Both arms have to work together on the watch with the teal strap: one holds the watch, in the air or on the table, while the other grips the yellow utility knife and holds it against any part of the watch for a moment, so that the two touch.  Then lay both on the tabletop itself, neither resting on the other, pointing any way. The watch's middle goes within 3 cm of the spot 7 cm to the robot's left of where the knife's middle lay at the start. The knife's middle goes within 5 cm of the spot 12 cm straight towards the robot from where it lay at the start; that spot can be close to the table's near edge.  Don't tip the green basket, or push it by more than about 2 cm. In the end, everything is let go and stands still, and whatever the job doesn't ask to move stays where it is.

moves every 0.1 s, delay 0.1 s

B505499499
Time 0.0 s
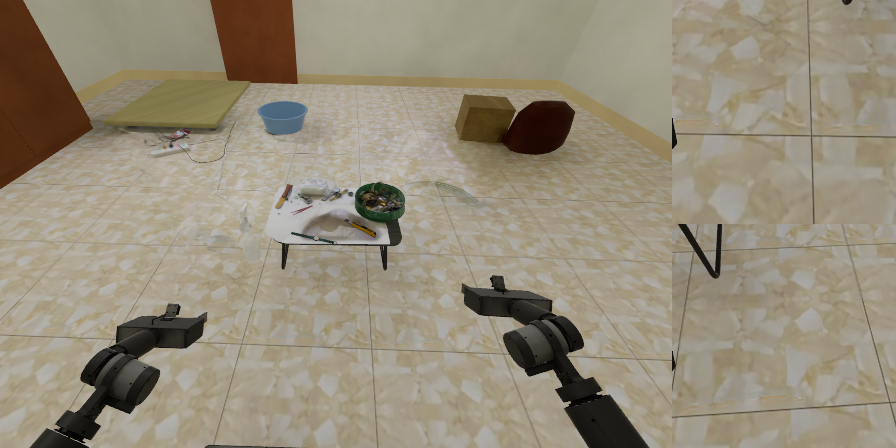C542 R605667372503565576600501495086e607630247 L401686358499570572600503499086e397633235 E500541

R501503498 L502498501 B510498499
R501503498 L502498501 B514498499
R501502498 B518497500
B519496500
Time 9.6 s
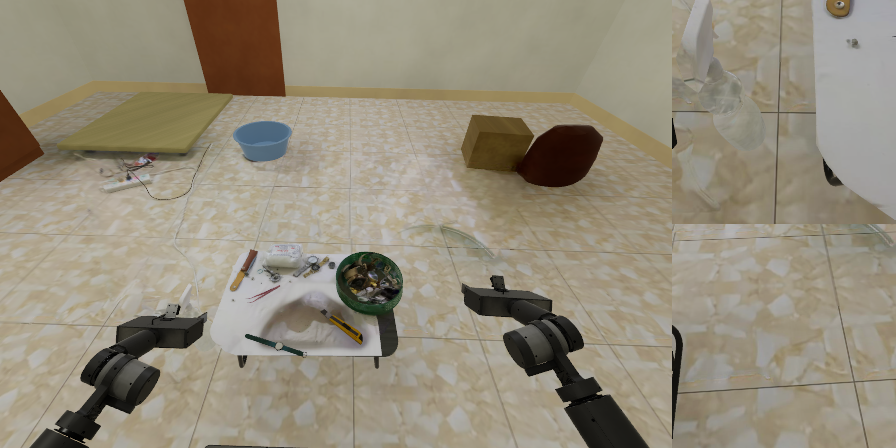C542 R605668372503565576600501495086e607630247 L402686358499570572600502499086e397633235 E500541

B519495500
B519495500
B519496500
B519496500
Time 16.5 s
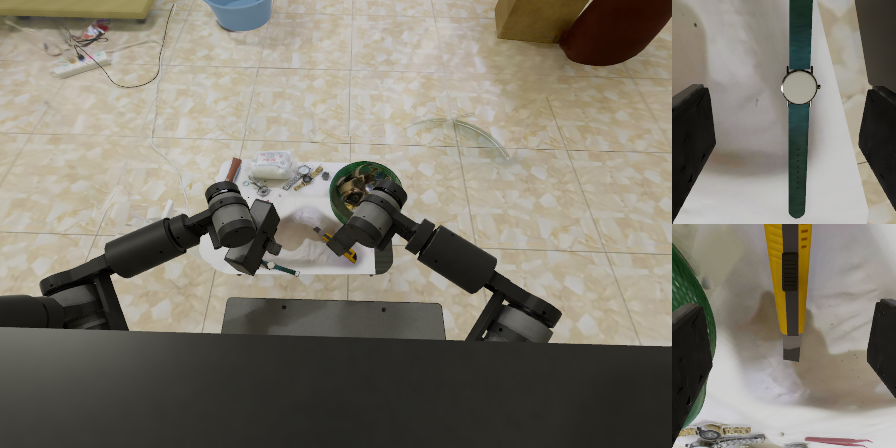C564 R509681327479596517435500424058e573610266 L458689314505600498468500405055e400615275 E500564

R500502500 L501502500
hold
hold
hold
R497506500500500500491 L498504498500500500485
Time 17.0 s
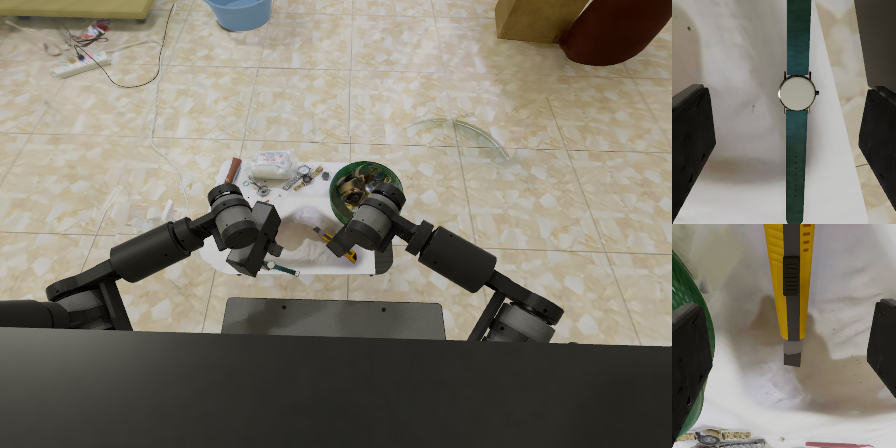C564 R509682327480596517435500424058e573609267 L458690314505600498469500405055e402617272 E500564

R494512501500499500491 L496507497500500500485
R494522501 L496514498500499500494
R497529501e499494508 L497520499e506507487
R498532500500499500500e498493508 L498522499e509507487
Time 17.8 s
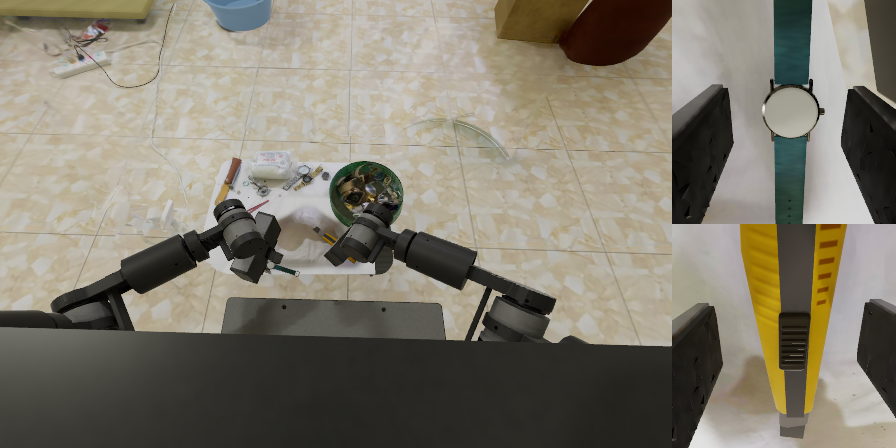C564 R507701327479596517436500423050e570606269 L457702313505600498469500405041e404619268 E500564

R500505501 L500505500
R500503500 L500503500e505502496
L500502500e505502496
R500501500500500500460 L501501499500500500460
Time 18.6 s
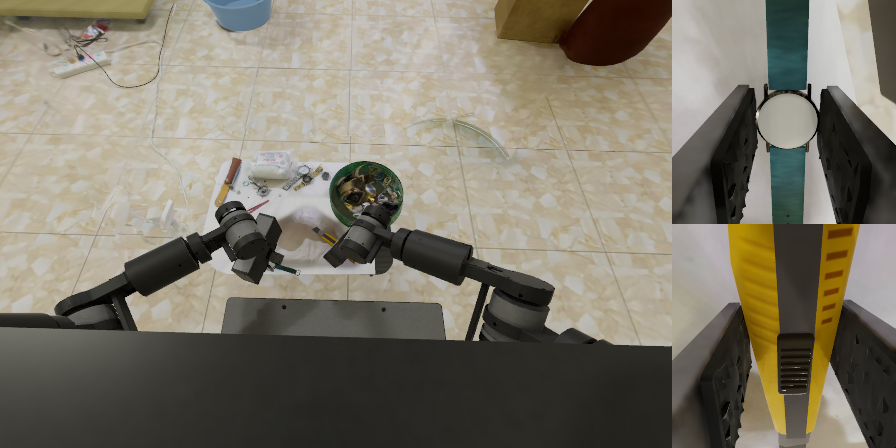C564 R507703327479596516436499423029e568603272 L457704313506600498470500405022e405620267 E500564

hold
hold
hold
hold
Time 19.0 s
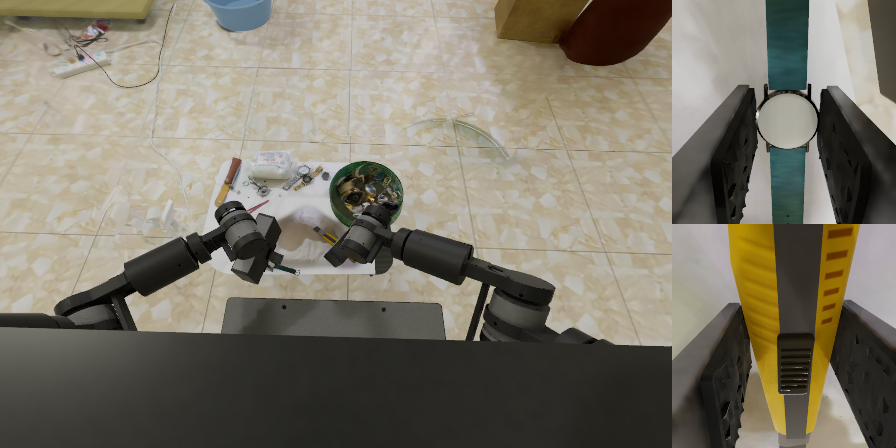C564 R507704327480597516436499423029e569603272 L457704313506600498470500405022e405620267 E500564

hold
R500496500 L501496500
R500491499 L501493501
R501485496500497500490 L505492503
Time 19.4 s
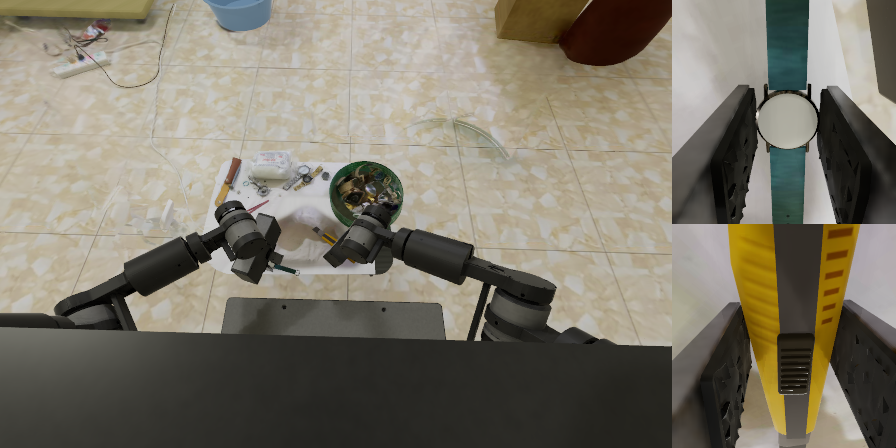C564 R506702327479597516436499423029e570604272 L457703313506600498469500405022e406619267 E500564

R502481494500494500490 L509491505500498500490
R502482490500490500490e524501511 L515491509500496500490
R502485486500486500490e523500511 L518493511500496500490
R503490482500485500490 L520495513500496500490
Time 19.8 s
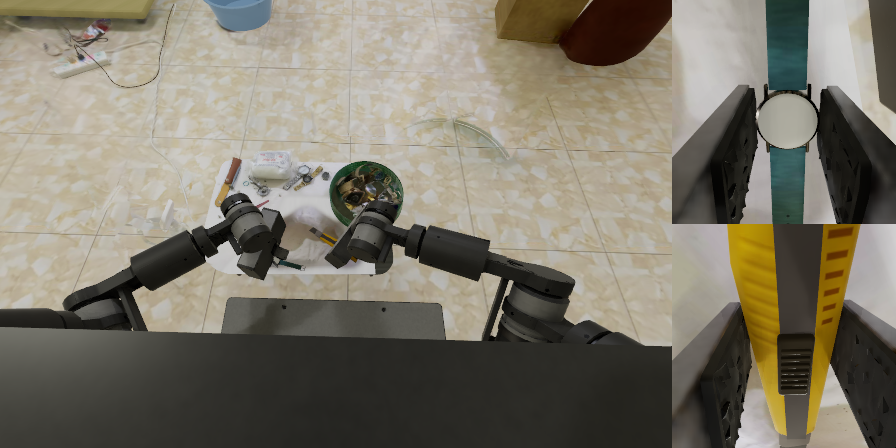C564 R506694322476596513448498415029e579605275 L463700316506600498473499404022e411618270 E500564

R502493480500486500490 L520497513500495500490
R502500480500488499490 L517497511500496500490
R502506480500489500490 L512498508500497500490
R501509486500494500490 L506499504e500495508
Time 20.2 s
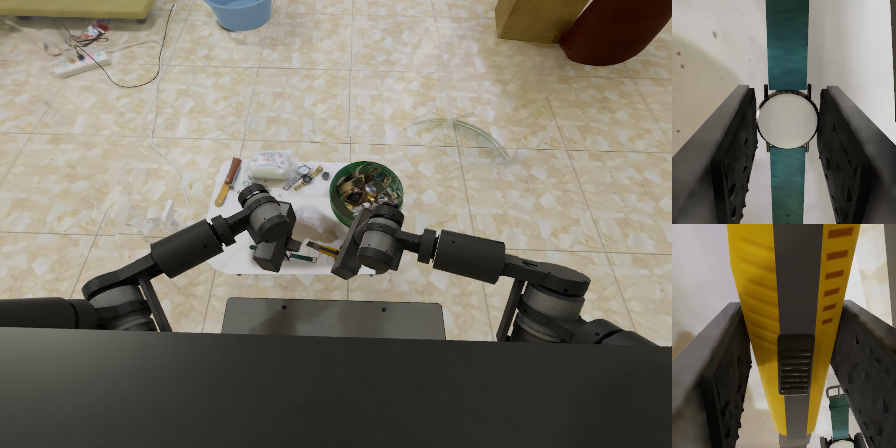C564 R507693316475596509463500407029e584606275 L469699320506600498478499402022e417615274 E500564

R501510493 L502500501e494497506
R500510497
R500510499e499498502
R500508500e499497504
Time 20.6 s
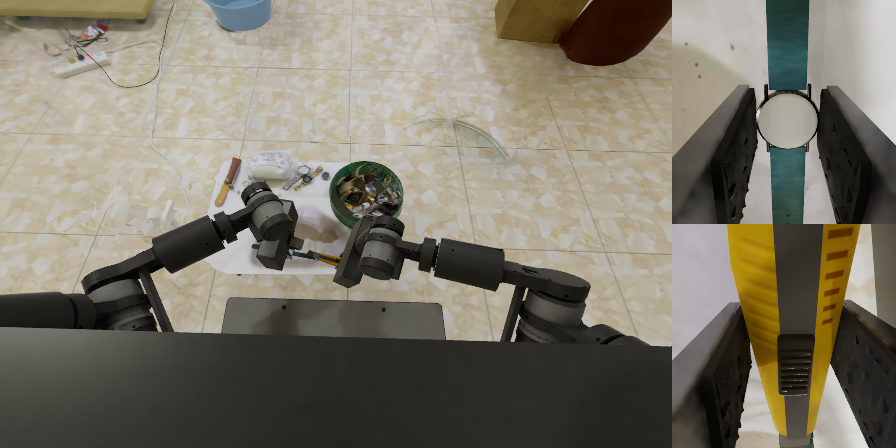C564 R507697312475596508466499406029e584607274 L470699321506600498479499402022e417614276 E500564

R500506501
R500504500
R500504500
R501503500
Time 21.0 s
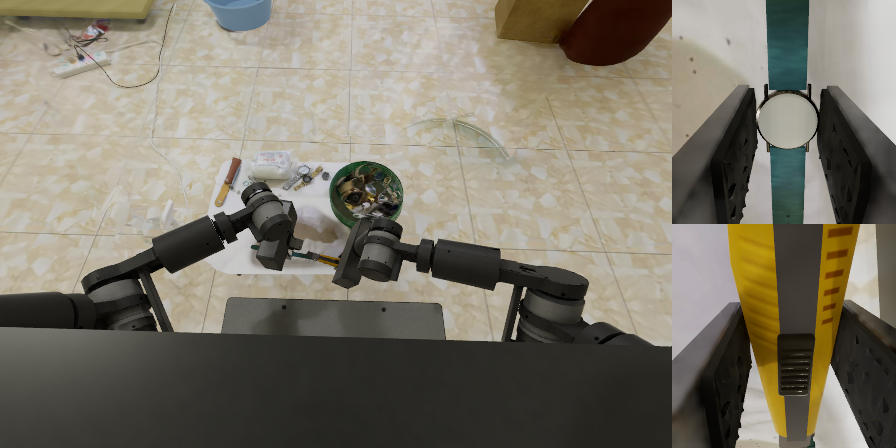C564 R506699313474596509467500406029e584607274 L469699321505600498481499402022e417614276 E500564

hold
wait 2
Re502496505
Re502497505
hold
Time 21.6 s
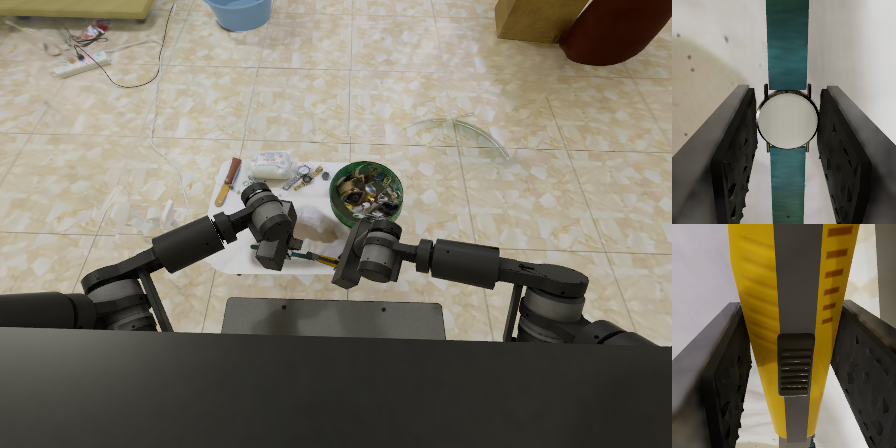C564 R506699312474596509466499406028e584606275 L469699320505600498480499402022e417614276 E500564

hold
hold
hold
hold
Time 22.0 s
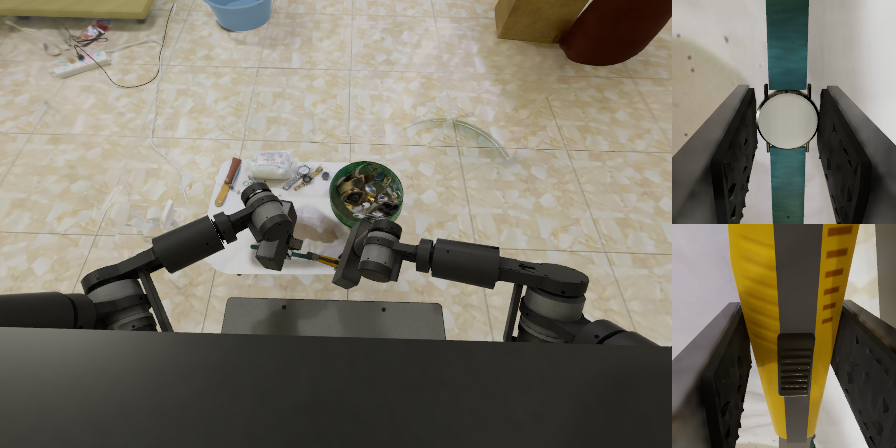C564 R506699312474596509467499406028e584606275 L469699320505600498480499402022e417614276 E500564

hold
R500498500
R500495500
R501490500500497500490 L503500505
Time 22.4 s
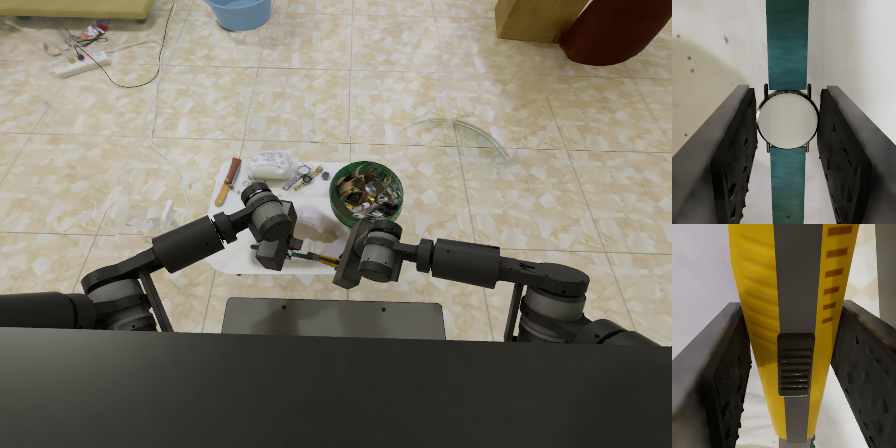C564 R507699312475596508467499406028e584606276 L469699320505600498480499402022e417613276 E500564

R500486499500494500490 L506500509
R501490498500491500490 L515500512
R502494497500488500490 L522500513
R502503498500488500490 L526500512
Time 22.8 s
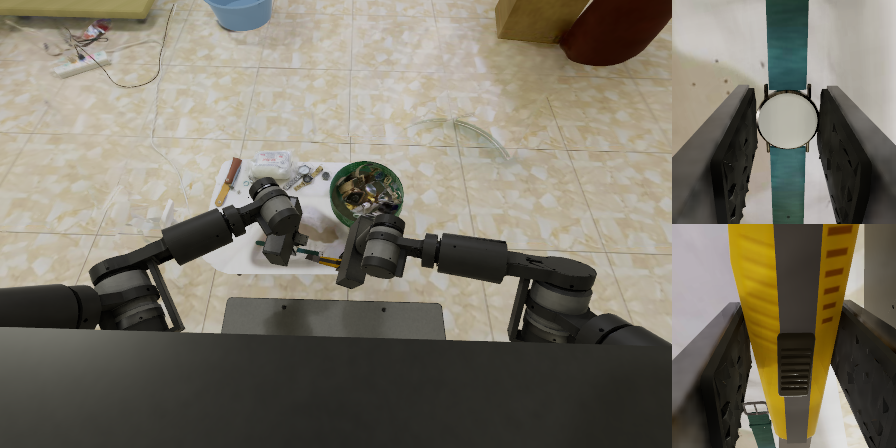C564 R507695311474597506478500403028e586605277 L474699324505600498480499402022e422610279 E500564

R501511499500488500490 L526501510
R501514499500487501490 L526503509e526470520
R499513499500487501490 L526504509e519470530
R499510500500493500490 L517505509
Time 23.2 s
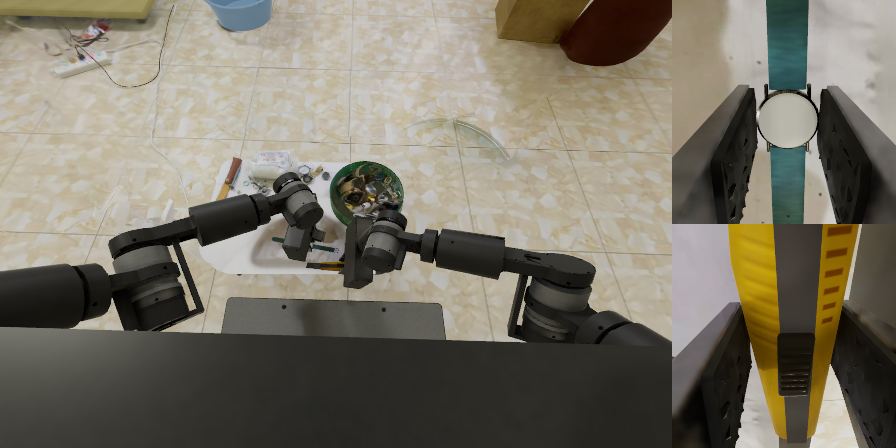C564 R508699311473596500499500400028e585604279 L486699328506600498480499402022e433599287 E500564

R499510500 L510509506
R500508501 L504510501e500513502
R500507501 L501508500
R500503500 L500504500
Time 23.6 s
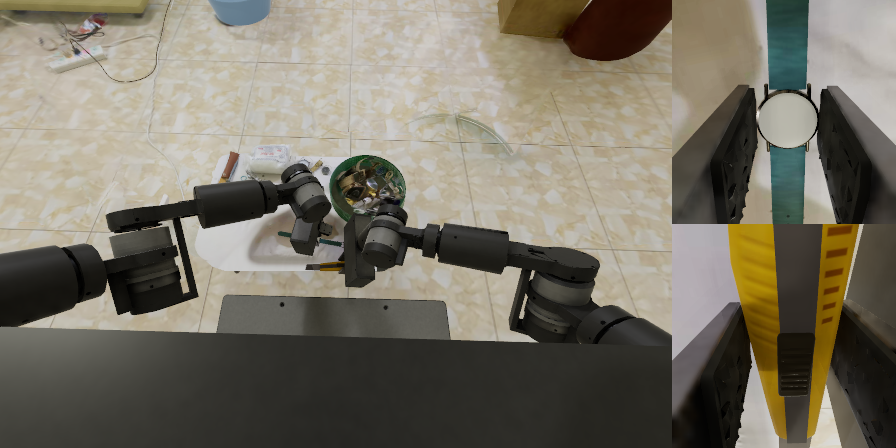C564 R508694310474596499502500400028e586601280 L489695329506600498480500402022e435591292 E500564

R500503500e501498504 L500504500e500504499
Re499494504
hold
hold
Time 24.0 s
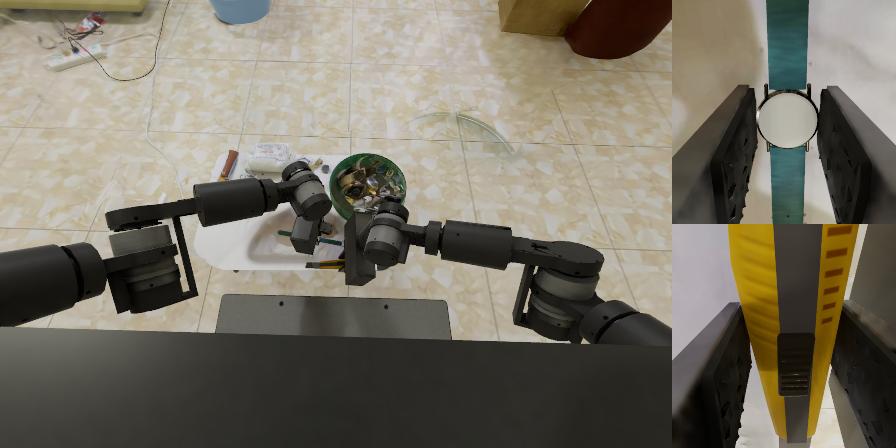C564 R508694311473596500501500400028e587601282 L489694330506600498480500402022e435592292 E500564

hold
R500500500500500500521 L500500500500500500519
R500500500500500500521 L500500500500500500519
R500501500500500500513 L499501500500500500511
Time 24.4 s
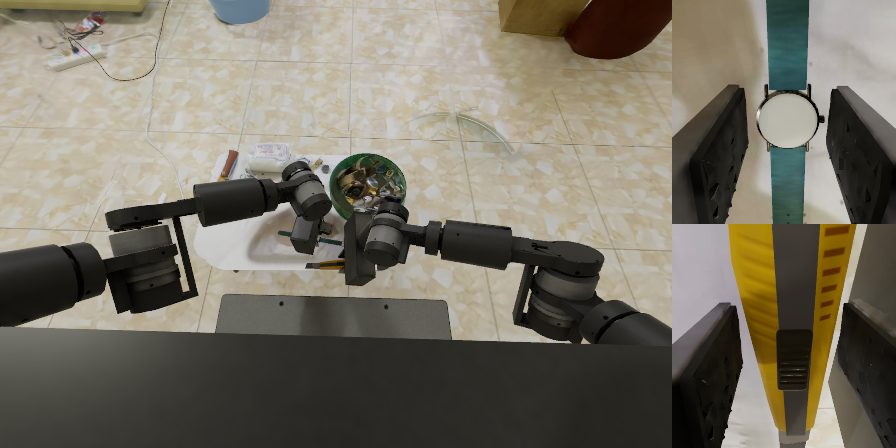C564 R508694311473596500501500400042e587601282 L489694330506600498480500402035e435592292 E500564

hold
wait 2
R500495500 L500495500
R500490500 L500490500
R500484500 L498483500
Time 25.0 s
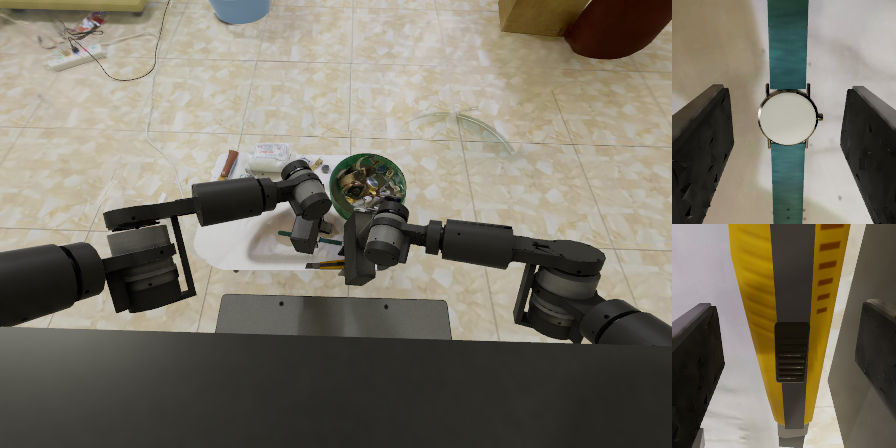C564 R508692310473596499501500400049e587600282 L489693329506600498480500402040e434592292 E500564

R501479500 L497478501e488511497
R502477501500500500508 L495477501500500500513e489513494
R503477501500500500508 L494478499500500500513
R504477501 L492478500
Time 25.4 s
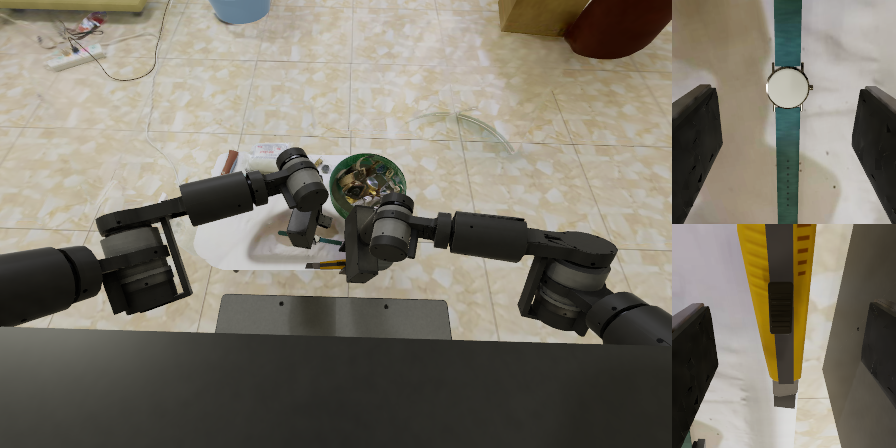C564 R508684310474596499502500400055e590598285 L488683330506600499480500402051e429595292 E500564

R505477501 L490478500
R505482501 L491483500e494509495
R504487501 L492489501e498510492
R502494500 L497495499
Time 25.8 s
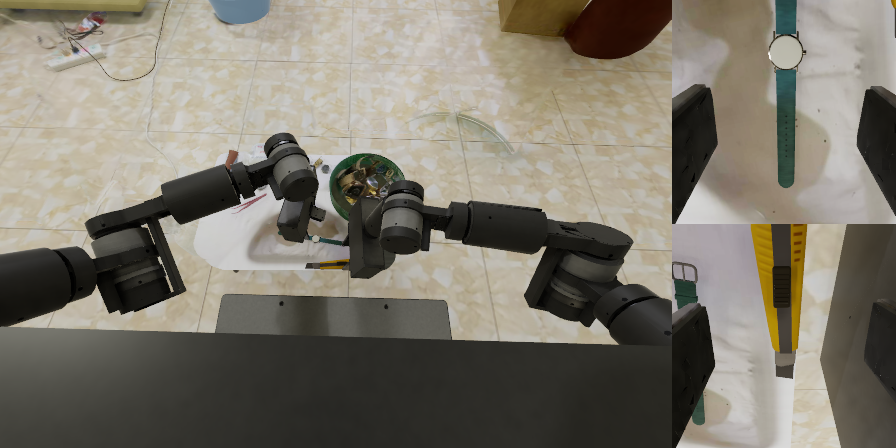C564 R510675310474596499502500400056e593596287 L484675330506600499480500402053e425597292 E500564

hold
hold
hold
hold
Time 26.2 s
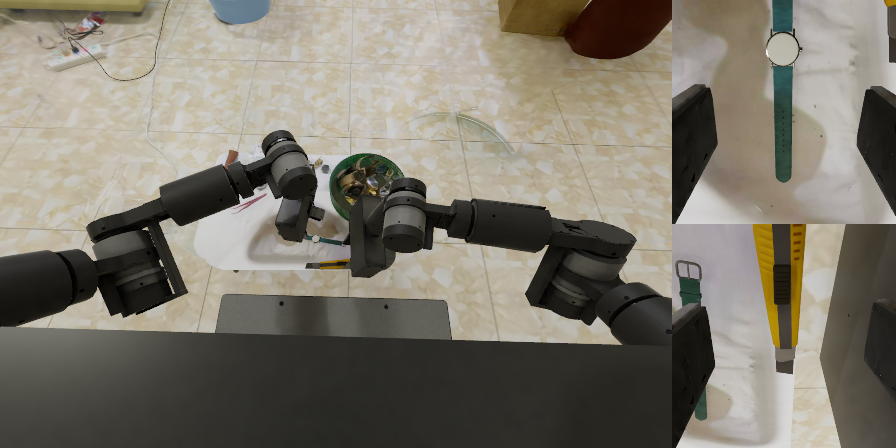C564 R511674310474596500502500400056e594595287 L484674330506600499480500402053e425598291 E500564

hold
hold
hold
hold
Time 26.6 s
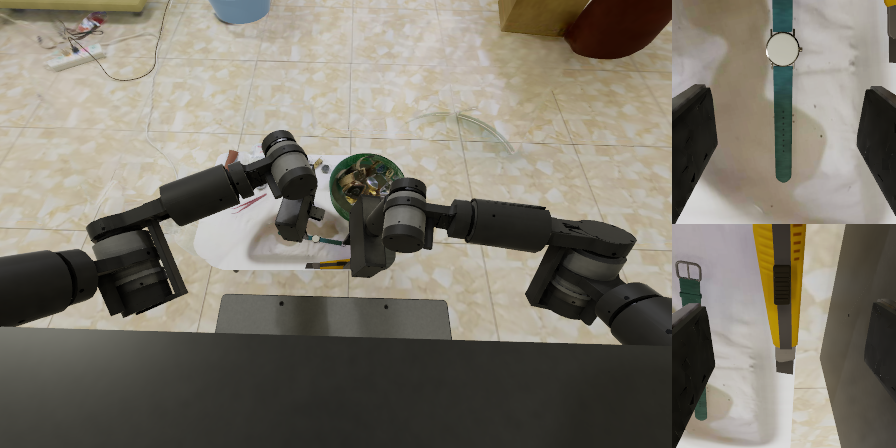C564 R511674310474596500502500400056e594595287 L484674330506600499480500402053e425598291 E500564

hold
hold
hold
hold
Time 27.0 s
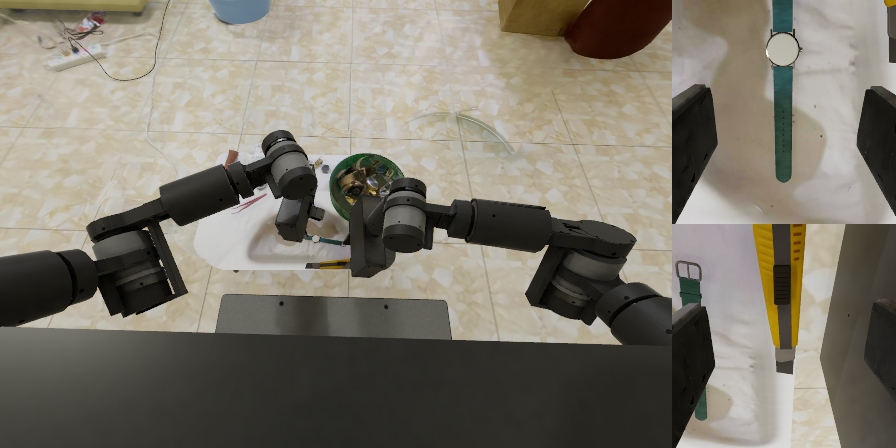C564 R511674310474596500502500400056e594595287 L484674330506600499480500402053e425598291 E500564

hold
hold
hold
hold
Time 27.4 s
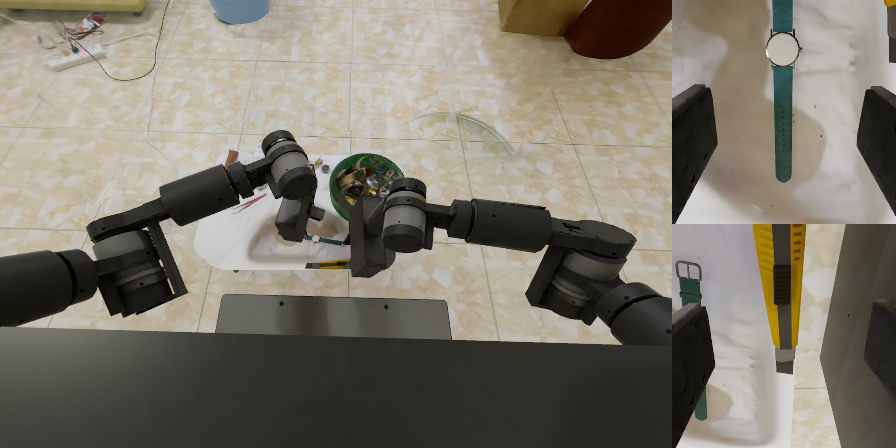C564 R511674310474596500502500400056e594595287 L484674330506600499480500402053e425598291 E500564

done
